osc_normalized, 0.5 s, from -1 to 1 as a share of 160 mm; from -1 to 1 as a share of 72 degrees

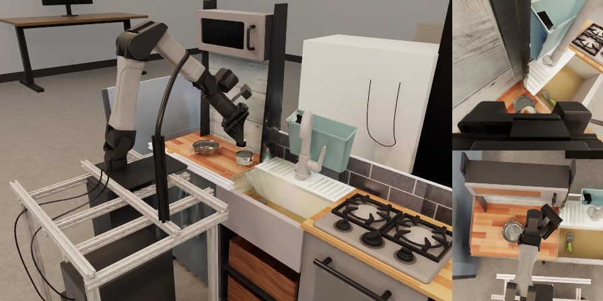R 408 -97 188, 49 -50 -72, -68 -73 4, 31. Camera -437 -950 679, 62 67 -40, 74 -68 0

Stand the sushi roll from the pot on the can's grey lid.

[0.000, 0.002, 0.002, 0.001, 0.000, 0.004, 0.46]
